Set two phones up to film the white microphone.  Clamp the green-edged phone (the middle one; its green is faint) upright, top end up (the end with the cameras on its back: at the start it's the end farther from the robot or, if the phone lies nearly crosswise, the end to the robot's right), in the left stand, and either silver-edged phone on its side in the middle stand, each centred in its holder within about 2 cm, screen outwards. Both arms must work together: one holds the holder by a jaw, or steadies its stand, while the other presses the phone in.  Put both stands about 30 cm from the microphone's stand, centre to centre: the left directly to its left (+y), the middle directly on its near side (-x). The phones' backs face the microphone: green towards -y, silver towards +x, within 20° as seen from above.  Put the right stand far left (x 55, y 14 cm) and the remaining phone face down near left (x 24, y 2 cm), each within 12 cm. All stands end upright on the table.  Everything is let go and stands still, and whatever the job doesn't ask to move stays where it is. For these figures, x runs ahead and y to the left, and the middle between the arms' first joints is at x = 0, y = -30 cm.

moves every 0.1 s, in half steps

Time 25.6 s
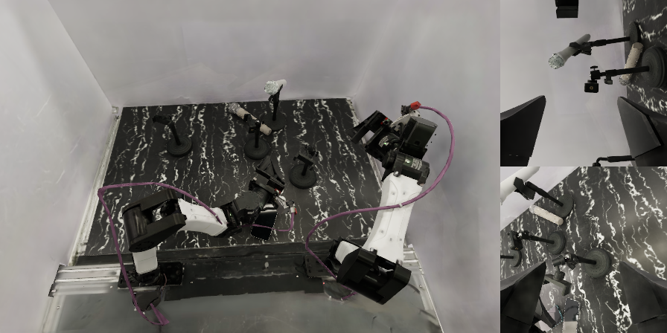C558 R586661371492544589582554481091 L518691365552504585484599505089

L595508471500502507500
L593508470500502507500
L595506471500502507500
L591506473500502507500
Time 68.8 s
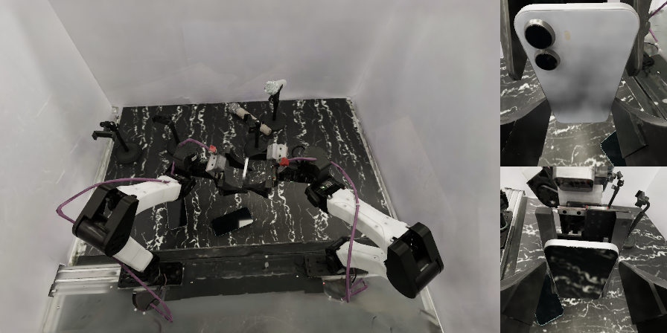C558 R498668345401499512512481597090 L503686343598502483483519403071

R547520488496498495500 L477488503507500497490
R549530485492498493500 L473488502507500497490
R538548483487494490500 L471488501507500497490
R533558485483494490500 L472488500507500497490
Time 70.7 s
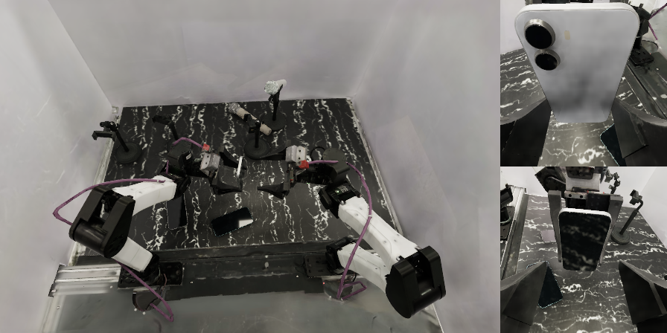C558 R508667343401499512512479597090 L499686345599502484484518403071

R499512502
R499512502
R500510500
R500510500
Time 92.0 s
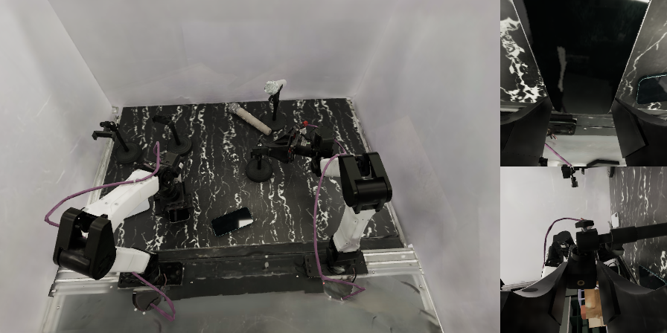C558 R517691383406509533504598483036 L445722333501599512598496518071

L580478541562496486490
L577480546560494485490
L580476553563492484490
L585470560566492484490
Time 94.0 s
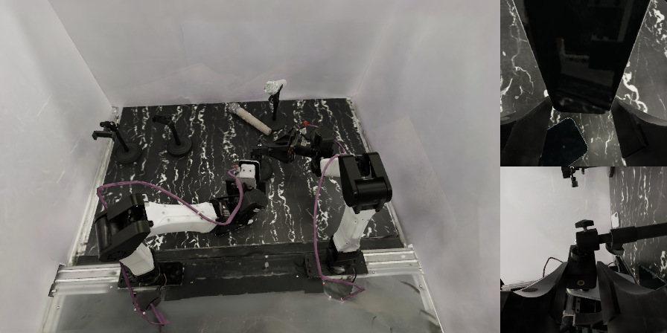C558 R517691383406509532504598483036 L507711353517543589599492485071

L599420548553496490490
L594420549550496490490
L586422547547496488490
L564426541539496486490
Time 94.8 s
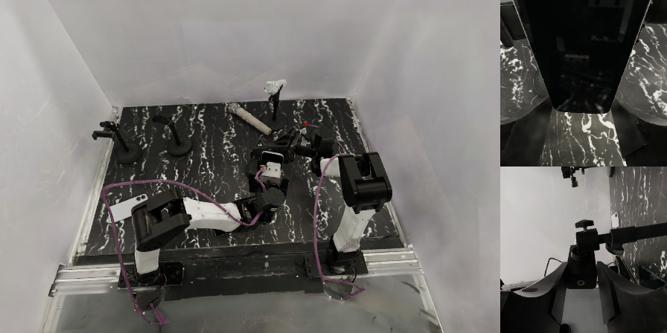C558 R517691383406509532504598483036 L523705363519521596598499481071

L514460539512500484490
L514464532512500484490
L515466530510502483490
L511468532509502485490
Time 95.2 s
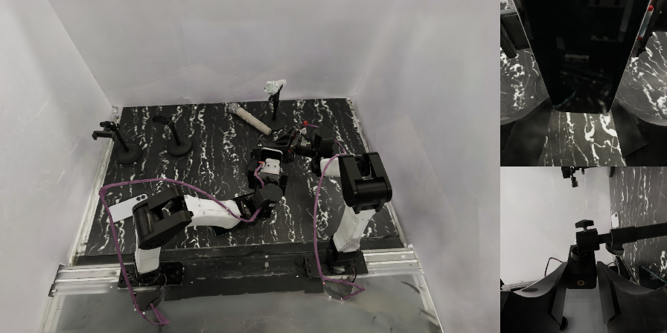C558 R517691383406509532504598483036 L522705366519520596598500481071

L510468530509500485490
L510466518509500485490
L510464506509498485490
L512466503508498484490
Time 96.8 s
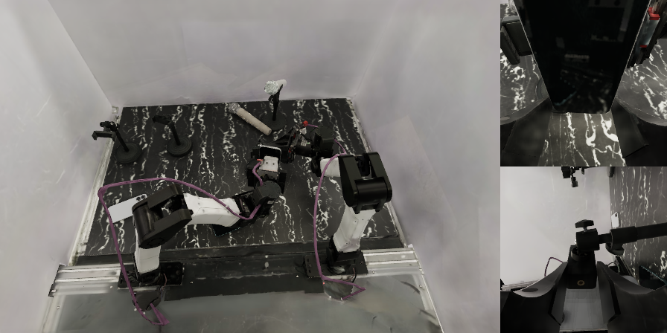C558 R517691383406509532504598483036 L522704368519519596598498481071

L506470506507498488490
L507470504507498488490
L507470504507498488490
L507470504507498488490
L507470504507498488490
L507470504507498488490
L507472504507498488490
L507476504506498490490
L505480503504498493490
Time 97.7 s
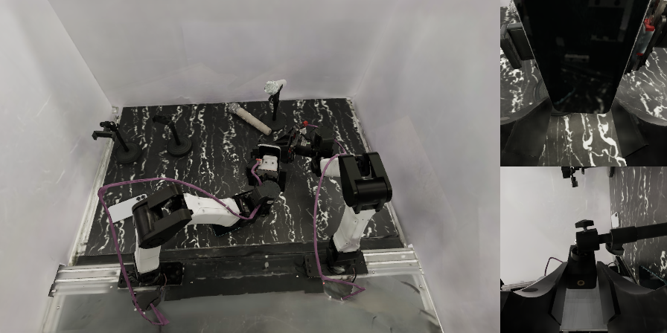C558 R517691383406509532504598483036 L522702369519517597598495482071

L503486502
L504488500
L504488500
L506488501
L506488501
L506488501
L506488501
L506488501
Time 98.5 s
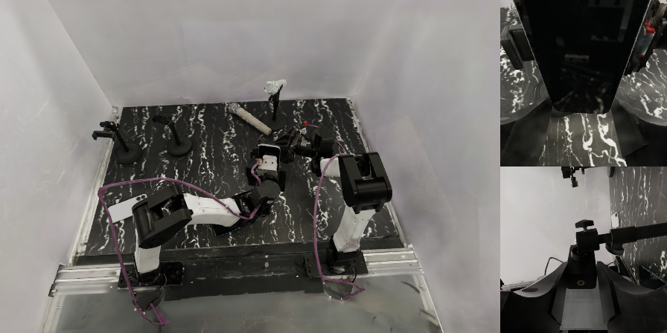C558 R517691383406509532504598483036 L522702369518517597598495483071

L504488500
L504490500
L503494499
L503496499
L503496499
L503496499
L501496498
L501496498
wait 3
L494500506500506500490
L487502513500510500490
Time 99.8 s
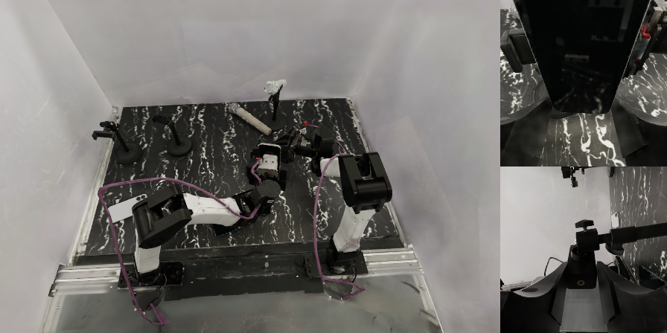C558 R517691383406509532504598483036 L523701369519516597598494482071

L484512523499510502490
L480524530497508505490
L475530534496506507490
L479534532496504507490
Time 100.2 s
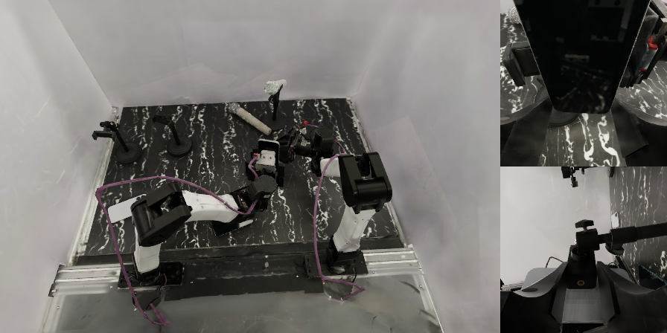C558 R517691383406509532504598483036 L521700373521515597598493480071

L485536521496506507490
L488536516496506507490
L488538512496504507490
L486538512496504507490
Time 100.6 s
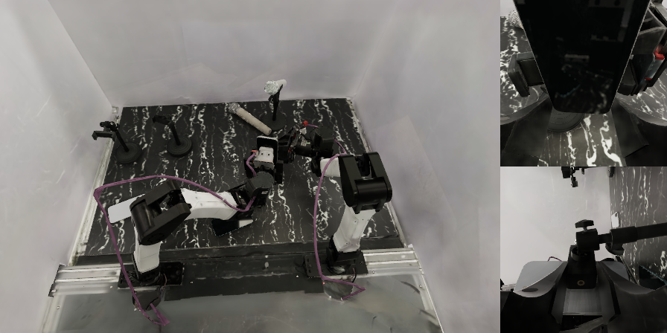C558 R517691383406509532504598483036 L521699375521514597598493479071

L485540514496502507490
L485534510494500506490
L488526504493500503490
L488526504493500503490
L488528504495500504490
L488528504495500504490
L488528504495500504490
L488528504495500504490
L488528504495500504490
L489528503495500504490
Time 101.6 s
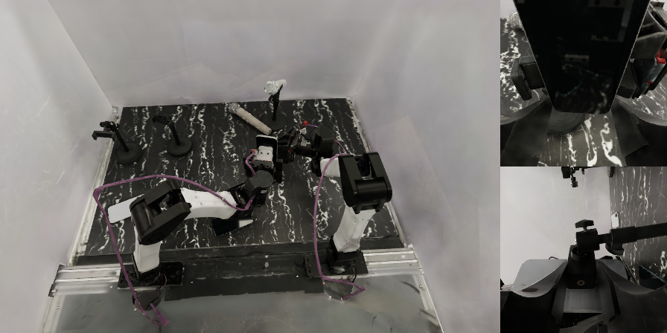C558 R517691383406509533504598483036 L520699376521513597598493479071

L489526503495500504490
L491524504495500504490
L492520502
L492520502
L492520502
L492520502
L492520502
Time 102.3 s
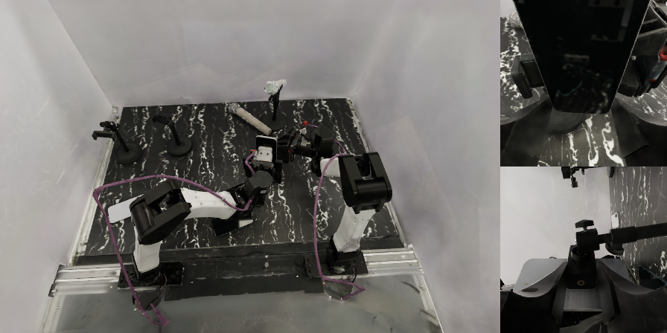C558 R517691383406510533504598483036 L520700376522514597598493479071

L492520502
L493516503
L495512504
L495510504
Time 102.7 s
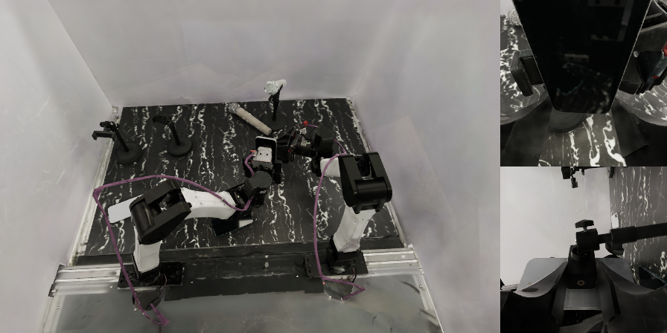C558 R517691383406510533504598483036 L520701376522515596597493479071

L495510504
L495510504
L495510504
L495510504
L495510504
L496510502
L496510502
L496510502
L496508502
L496508502
L496506502
L496502502
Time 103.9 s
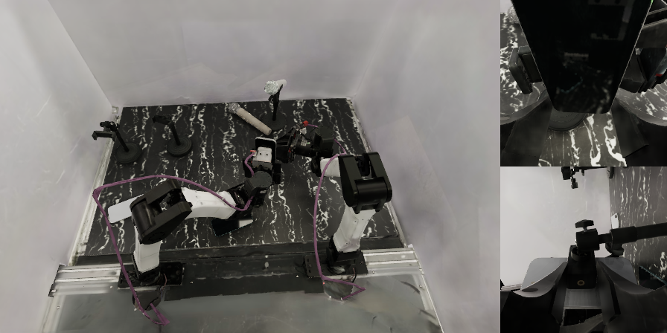C558 R517691384406510533504598483036 L520702376522516596598493479071

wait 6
R520498491502504501490
R538496483502510501490
R554496476502516501490
R565496466502516501490
R567498463502514501490 L500494500
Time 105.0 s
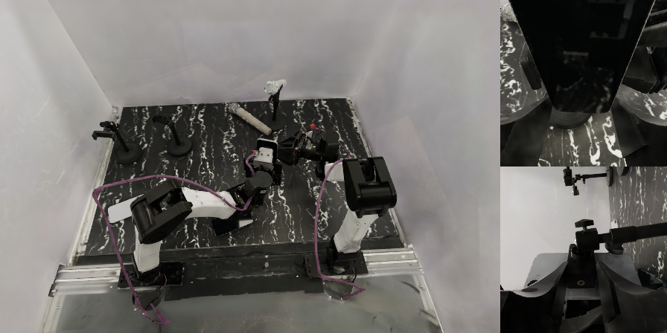C558 R522691382409509541503599484036 L522703375526518595596494474071

R569496460502512501490 L488492504504490498490
R570496461502512501490 L478492510504484498490
R568496464503512499490 L466490517504478498490
R562496470503510499490 L455488524504472498490
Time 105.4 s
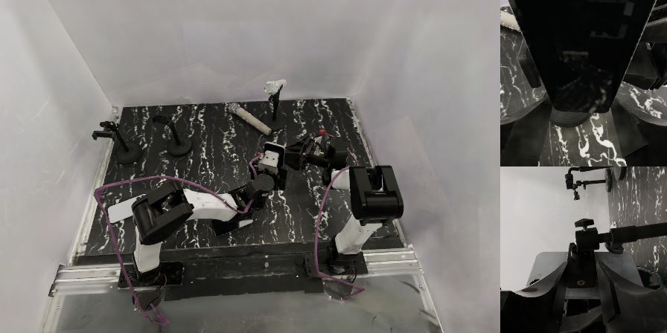C558 R528691378412509546502599484036 L527704371536519591593494464071

R558498474502508501490 L445486533504466498490
R554498476500506500490 L438486537507462497490
R551498477500506500490 L434484540507460497490
R547498479499508502490 L434484540507460497490
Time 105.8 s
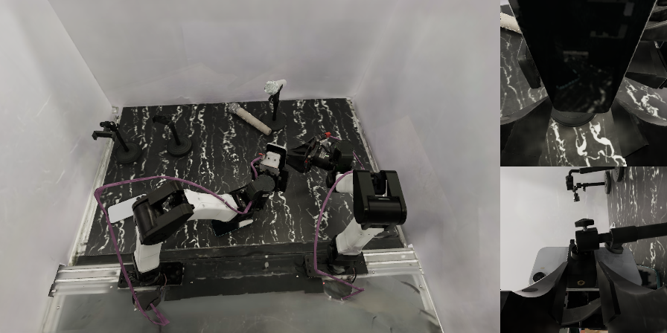C558 R532691376413509549502599484036 L528705370538519590592494462071

R547498479499508502490 L434482540507460497490
R545498483499508502490 L434482540507460497490
R539498489497508501490 L431482540505460496490
R534500495496508502490 L431482540505458496490
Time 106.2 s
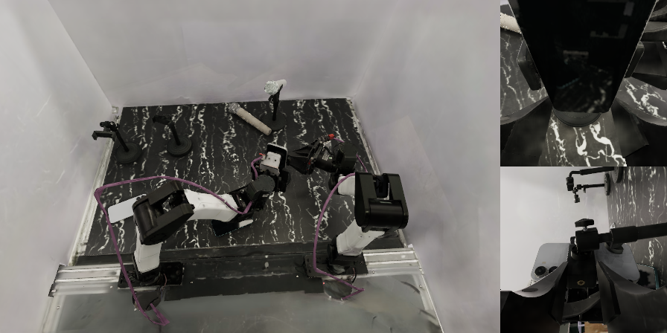C558 R534691375414509550501599484036 L528705370538519590592494462071

R531500495496506502490 L431480540506458494490
R530500497496506502490 L431480540506458494490
R530500497496506502490 L431480540506458494490
R530500497496506502490 L431480540506458494490
R530500497496506502490 L431480540506458494490
R530498497496506502490 L431480540506458494490
R530498497496506502490 L431480540506458494490
R530500497496506502490 L431480540506458494490
R530500497496506502490 L431480540506458494490
R530500497496506502490 L431480540506458494490
R530498497496506502490 L431480540506458494490
R530498497496506502490 L431480540506458494490
R530500497496506502490 L431480540506458494490
R536498491496506502490 L431480540506458494490
R542498485497506501490 L431480540506458494490
R537492478499514502490 L431480540506458494490
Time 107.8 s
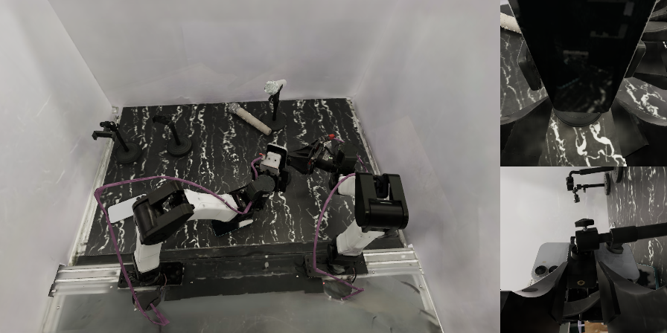C558 R535691374414509550501599484036 L528705370539519590592494462071

R530486474502524504490 L431480540506458494490
R523480469504532505490 L430480542508458495490
R517474468506534506490 L429480544508456495490
R514482476503524507490 L426480546508456495490
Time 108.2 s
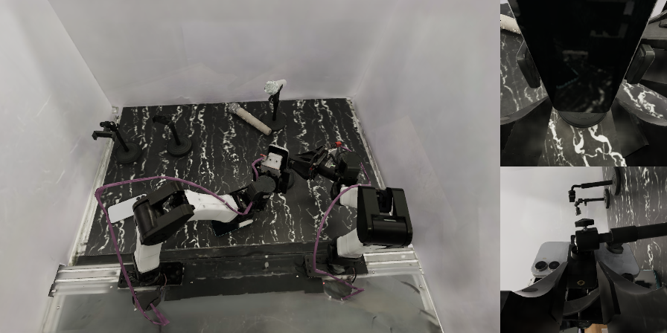C558 R537691371422509562500599485036 L530705369540520589591494460071

R512488484500514504490 L423480550508454495490
R511494490498504503490 L422480551508454495490
R512500491495502504490 L422480551508454495490
R512500491495502504490 L422478551508454495490
R511500490495502504490 L422478551508454495490
R511500490495502504490 L422478551508454495490
R512500491495502504490 L422478551508454495490
R512500491495502504490 L422478551508454495490
R512498491495502504490 L422480551508454495490
R511500490495502504490 L422480551508454495490
R511500490495502504490 L422478551508454495490
R511500490495502504490 L422480551508454495490
R512500491495502504490 L422478551508454495490
R512500491495502504490 L422478551508454495490
R511500490495502504490 L422478551508454495490
R511500490495502504490 L422478551508454495490
R512498491495502504490 L422478551508454495490
R509500493496502502490 L447484538505466496490
R505500496 L472490523504476498490
R503500499499500502490 L498494511501488498490
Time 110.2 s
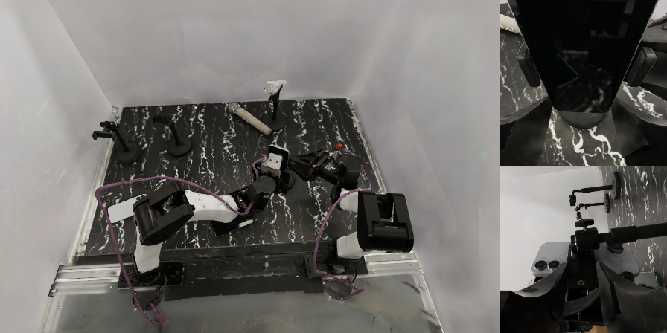C558 R537691370424509564499599485036 L530705369541520589591494459071

R501500503 L523500497500500500490
R503500502500500500516 L516498500
R502500501500500500516 L508498502
R502500501500500500516 L507498500
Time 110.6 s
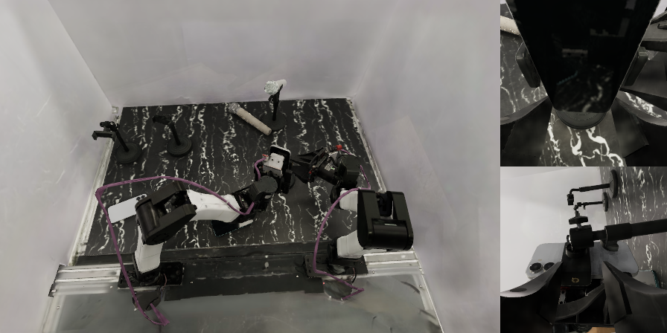C558 R537693370423511563500599483050 L531705369541520589591495459071

R505490503 L509496496
R505486503 L509496496
R505486503 L509496496
R505486503 L509496496
R505486503504504500519 L509496496
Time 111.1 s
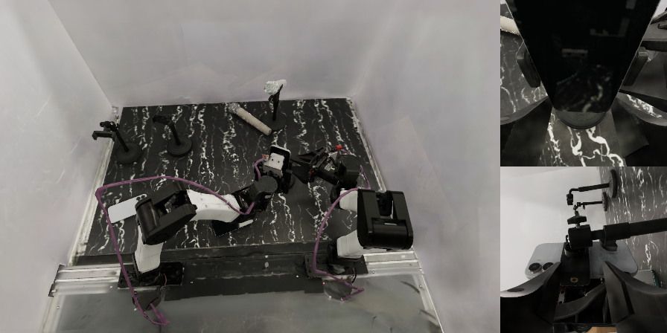C558 R537693370423511563500598483054 L531705369540520589591495460071

R505486503504504500519 L509496496
R504484505504504500514 L509496496
R504482505506504501500 L509496493
R502482504506504501500 L509494493
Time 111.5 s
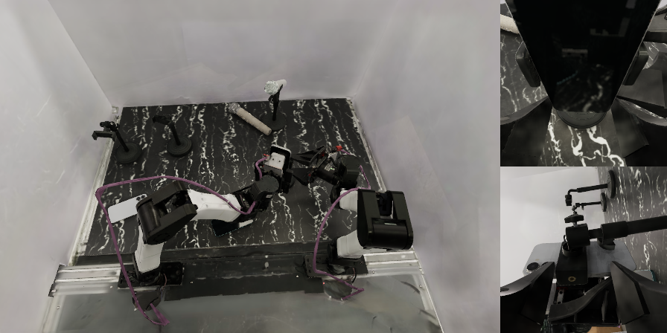C558 R537694370423512563500598482070 L531706369539520590592496461071

R502482504505504503500 L509494493
R530480490505502503500 L509494493
R556480477506502501500 L509494493
R578476472507504500500 L509494493
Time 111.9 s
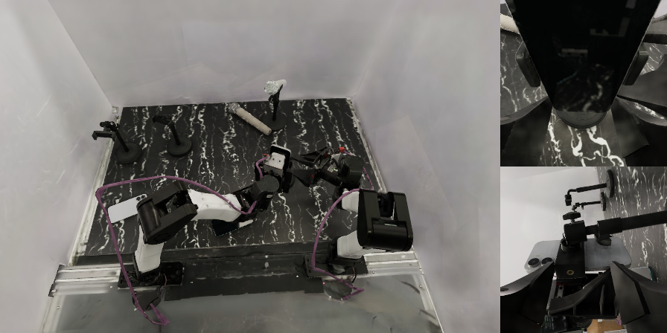C558 R541694369424512564499598480070 L531706370539520590592496461071

R583468471513506498500 L507494492
R578456486520508493507 L507494492
R573454499525512489507 L507496492
R570450519530516485512 L506496494
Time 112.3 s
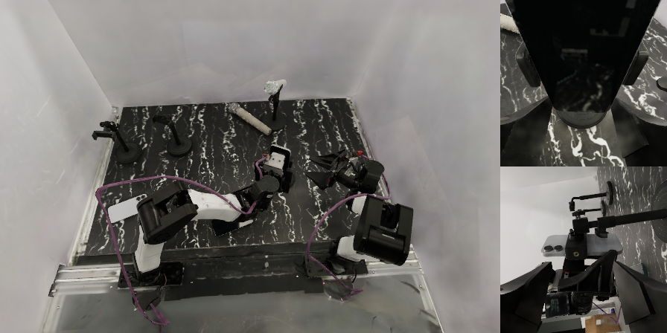C558 R554692367428511569500599484078 L531706370538520590592496462071

R565442532534520483507 L507496492
R558436539537520480505 L506496494
R541442532533516485500 L507494492
R540444531530516485507 L506496494
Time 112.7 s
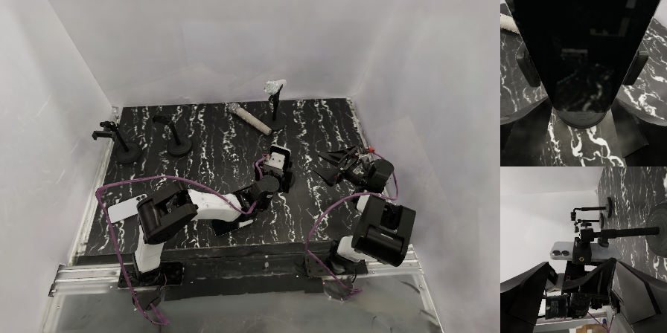C558 R560689369433509574504600492084 L531706370538520590592495462071

R540446531530518485507 L507494492
R543446533528518484506 L506494494
R541448532527518486500 L507496492
R538450530526518488500 L506496494
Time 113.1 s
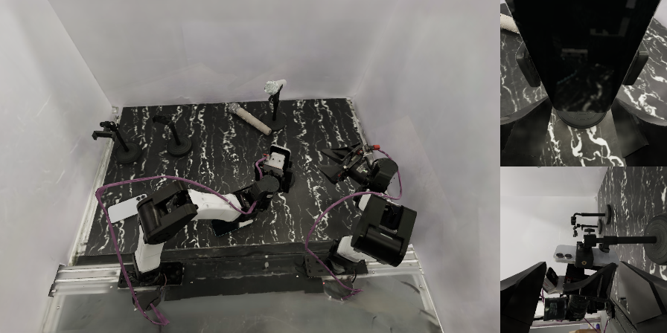C558 R563687371435507576507600497090 L531706370538520590592495462071

R537452527523518488500 L507496492
R536450526523518488500 L506496494
R539450528524518487500 L507496492
R535450528523518488500 L506496494
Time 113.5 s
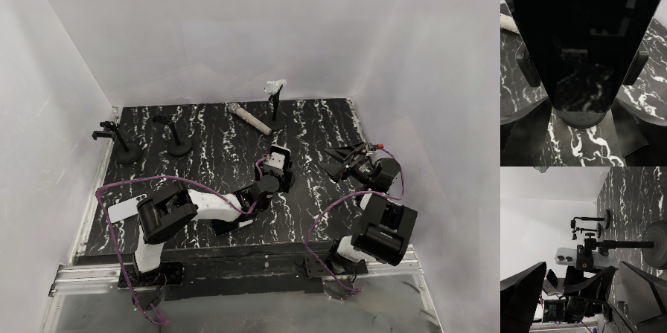C558 R566686372437506578508600499090 L531706370538520590592495462071

R531452526523516488500 L507494492
R526456523520514491500 L506496494
R524456522520514491500 L506496494
R524458522519512492500 L506496494
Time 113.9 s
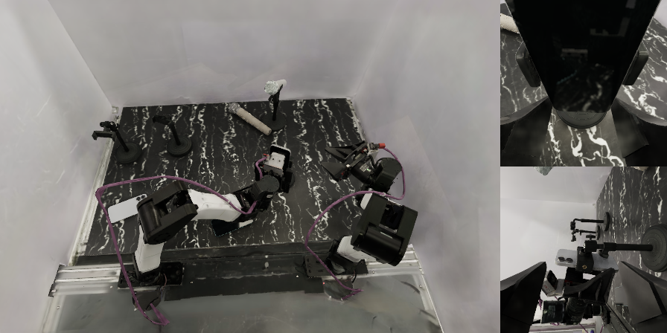C558 R566686372438505578509600501090 L531706370538520590592495462071

R524458522519512492500 L507496492
R523458521519512492500 L507494492
R523456521519512492500 L506496494
R521456520519512492500 L505496496
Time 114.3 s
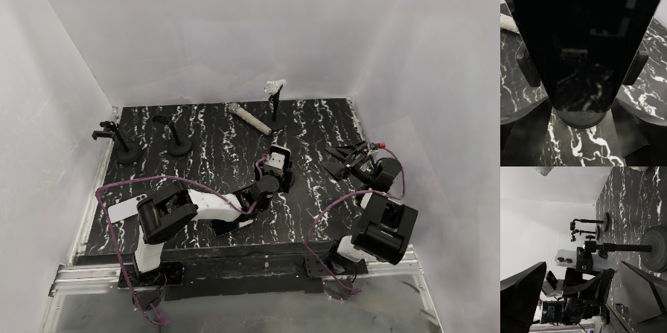C558 R566686372438505578510600501090 L531706370538520590592495462071

R521456520519512492500 L505496496
R521456520519512492500 L505496496
R521456520519512492500 L505496496
R521456520517512491500 L505496496
R521458520516512493500 L505496496
R520460517516512493500 L505496496
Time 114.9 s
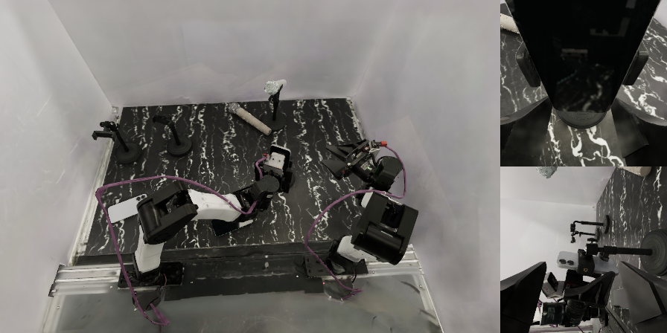C558 R567684373439504579511599503090 L531706370538520590592495462071

R516468512513510494500 L505496496
R514468511512510496500 L505496496
R514468511512510496500 L505496496
R514470511512510496500 L504496498
R513468510512508496500 L504496498
